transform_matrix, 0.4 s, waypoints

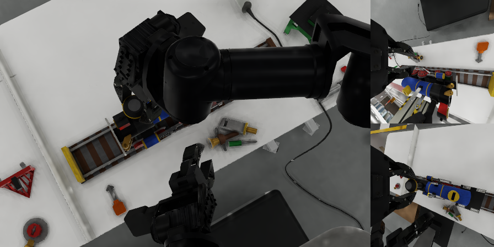R 460 5 207, -5 24 -97, -97 -23 -1, 49. L 314 -68 118, 39 -44 -81, 90 -3 44, 34. Camera 216 34 1101, 18 -11 -98, -52 -86 0
right matrix: 0.223 -0.974 -0.047 0.460 -0.943 -0.227 0.244 0.005 -0.249 -0.010 -0.969 0.207; gripper: 0.049
left matrix: 0.219 0.895 0.389 0.314 0.899 -0.030 -0.437 -0.068 -0.380 0.445 -0.811 0.118; gripper: 0.034

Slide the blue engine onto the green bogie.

right matrix: 0.223 -0.974 -0.049 0.459 -0.946 -0.228 0.230 0.007 -0.235 -0.004 -0.972 0.203; gripper: 0.008
left matrix: 0.217 0.895 0.389 0.314 0.899 -0.029 -0.437 -0.068 -0.380 0.444 -0.811 0.118
